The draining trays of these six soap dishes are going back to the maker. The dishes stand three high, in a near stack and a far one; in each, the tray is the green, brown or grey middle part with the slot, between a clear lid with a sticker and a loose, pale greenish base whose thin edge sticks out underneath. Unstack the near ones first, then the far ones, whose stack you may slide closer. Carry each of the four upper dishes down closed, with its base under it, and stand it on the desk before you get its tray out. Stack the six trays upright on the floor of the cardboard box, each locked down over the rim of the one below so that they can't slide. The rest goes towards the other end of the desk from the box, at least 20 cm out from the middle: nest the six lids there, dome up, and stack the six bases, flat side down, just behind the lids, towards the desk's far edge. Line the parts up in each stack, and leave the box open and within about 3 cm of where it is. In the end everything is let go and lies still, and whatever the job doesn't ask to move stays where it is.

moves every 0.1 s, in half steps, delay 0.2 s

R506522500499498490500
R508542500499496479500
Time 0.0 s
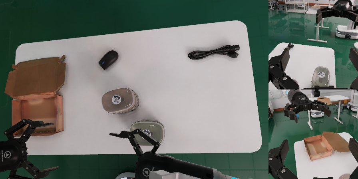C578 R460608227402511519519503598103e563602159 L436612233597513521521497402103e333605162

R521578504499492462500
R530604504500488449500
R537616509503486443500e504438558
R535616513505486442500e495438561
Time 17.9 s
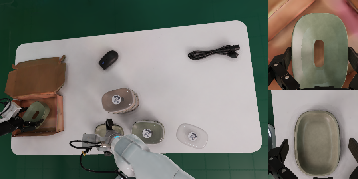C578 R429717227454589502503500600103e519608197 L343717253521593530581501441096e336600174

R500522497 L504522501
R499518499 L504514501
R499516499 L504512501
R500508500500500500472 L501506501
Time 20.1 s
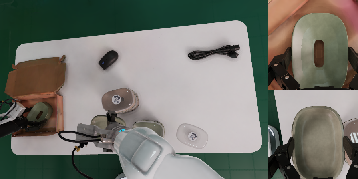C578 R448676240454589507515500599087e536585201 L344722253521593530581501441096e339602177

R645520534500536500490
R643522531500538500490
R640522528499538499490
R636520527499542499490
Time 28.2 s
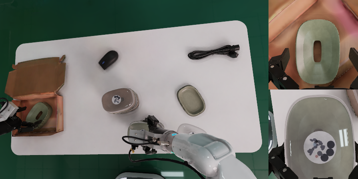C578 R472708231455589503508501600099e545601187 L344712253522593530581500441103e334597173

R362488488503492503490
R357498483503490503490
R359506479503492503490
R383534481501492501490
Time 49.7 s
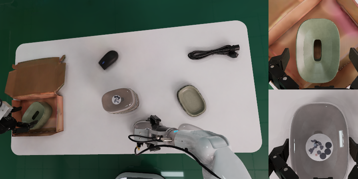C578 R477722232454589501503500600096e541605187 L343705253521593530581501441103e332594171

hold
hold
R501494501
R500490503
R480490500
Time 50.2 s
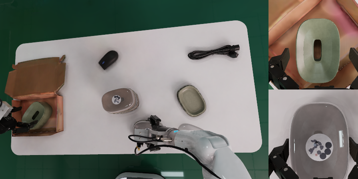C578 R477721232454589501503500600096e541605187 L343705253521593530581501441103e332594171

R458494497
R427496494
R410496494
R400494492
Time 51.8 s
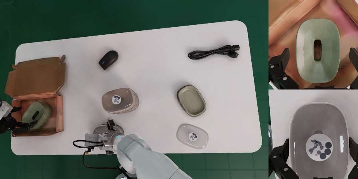C578 R429721227454589501502499600096e518611196 L343705253521593530581501441103e332594171

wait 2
R501502501500498500514
R503502503500498500507
R500488503500500500506
R499476504
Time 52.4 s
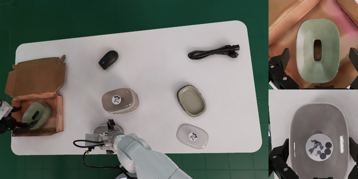C578 R430721227454589501501500600101e518610196 L343705253521593530581501441103e332594171

R499472504
R503474503
R503484500501500499477
R506494500501500499477
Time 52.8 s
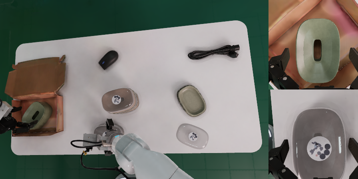C578 R429717227454589501502500600103e518609197 L343705253521593530581501441103e332594171

R504498501500498500483
R504498504500500500489
R504484507500500500489
R503468506500500500489e510472516
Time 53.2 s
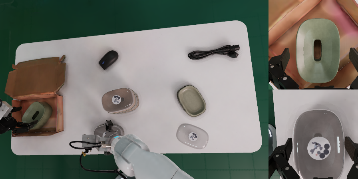C578 R429716227454589501502500600092e519607198 L343705253521593530581501441103e332594171

R521462507e530468510 L523500495500506500500
R542464512503504500490 L545498489500514500500
R588480512501510499490 L585504475500526500500
R619492509501512499490 L612506463499534501500
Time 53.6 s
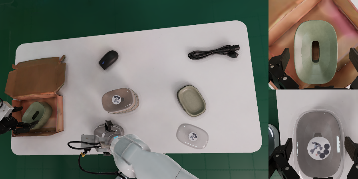C578 R432710227454589501504500600092e525604198 L348704252523593530578501438103e332595171

R641502512500516497490 L632510457499540501500
R644506510500518497490 L638508457500544500500
R644504510499518499490 L645508459499544499500
R643504508499516499490 L643508460499542499500
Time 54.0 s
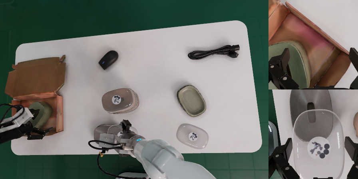C578 R454708229454589506512499599092e540601191 L372705245529593523560501420103e333597172

R646506511499518499490 L649506463500544500500
R644506510500520500490 L649504463501544499500
R646506508499520499490 L652502466501544499500
R646506505499518499490 L649504466501544499500
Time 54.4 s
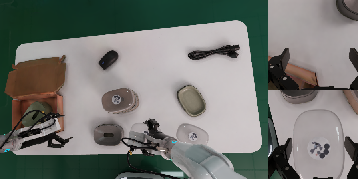C578 R480708231454588511522499598092e554597180 L399707237534593513534500406103e340601178

R637504505499518499490 L649506463500544497500
R629506502499518499490 L643508460500540497500
R596506501499512499490 L606516474500528500500
R568506501499510499490 L572524485500520500500
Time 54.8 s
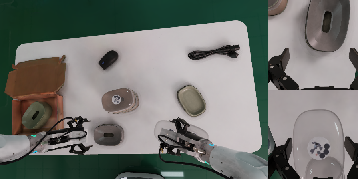C578 R506709233456589516532499595092e561594172 L426709229536593502506500400103e352606188

R530502499 L533516496500510500500
R511502497 L517504497
L506502500
hold
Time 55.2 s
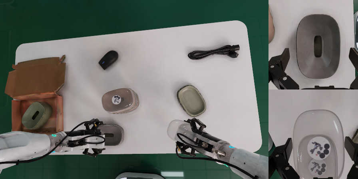C578 R514710233458589517536499593092e563593169 L434711228536593499498500400103e360608192

hold
hold
hold
hold
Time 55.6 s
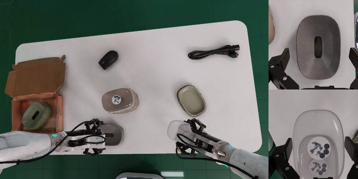C578 R514710233458589517536499593092e563593169 L435711228537593499498500400103e360608192

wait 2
R516502493 L507516496
R531504486 L516532493
R545512478497504500490 L514536492
R550516476 L507532496
R536522482 L501524501
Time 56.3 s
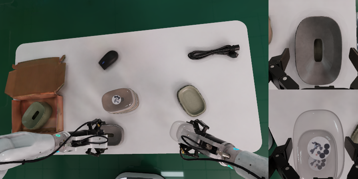C578 R519711232457589517536499593092e564594168 L437716227537593499497500400103e362610192

R517526489 L500520500
R499524496 L501516501
R494522500 L500516500
R494514503501500501514 L500510500
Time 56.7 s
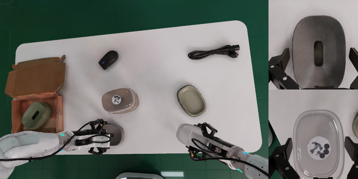C578 R525715229458589517537500593092e564595167 L437721228537593499497500400103e363612191

R496506501500500500512 L500506500
R499502501500500500510 L501502501500500500480
L500500500500500500480
R497500503 L500500500500500500485
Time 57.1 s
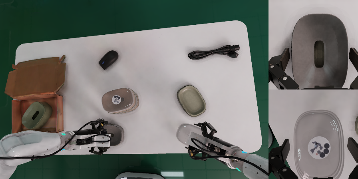C578 R525717229458589517537500593103e563596167 L437722228537593499497500400098e364613191

R496500501 L500500500500500500487
L500500500500500500487
L500500500500500500487
hold
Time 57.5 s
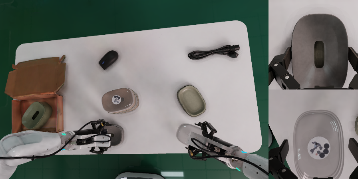C578 R524717229458589517537500593103e563596167 L437722228537593499497500400096e364612191

R500484503 L500486506
R503470506 L499470510
R494462503 L494444514
R483460500501498499500 L489428514501496499490
R442472498501492499500 L450426529501484499490
R411486498501488499500 L411434540501474501490
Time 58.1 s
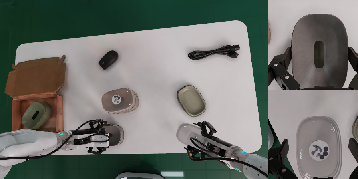C578 R521710229457589517537500593103e564594167 L436713229537593499499500400096e360609192

R383496498501484499500 L372458544501466504490
R374502500503484500500 L363476537501462501490
R367502502503482500500 L353488527500460500490
R368502500501484501500 L353490519500460500490
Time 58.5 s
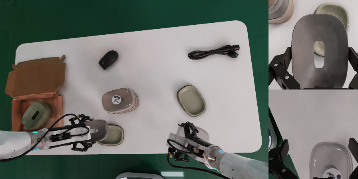C578 R501710228457589513530500595103e562594170 L417703236536593508520500402096e349603187

R366500503503482503500 L353490524499458501490
R366500503503482503500 L354490528499458501490
R363502500501482501500 L357488534501458501490
R360500500501482501500 L357490534501460501490
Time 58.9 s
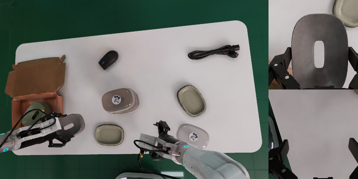C578 R477711228456589509521501598103e553598180 L389701241533593517546500411096e336598176

R360500497501482501500 L357490531499460501490
R361502496501484501500e405532552 L360488531499458501490
R366502497501484501500e401530547 L371496531500462500490
R364504490501484501500 L377506531501464499490
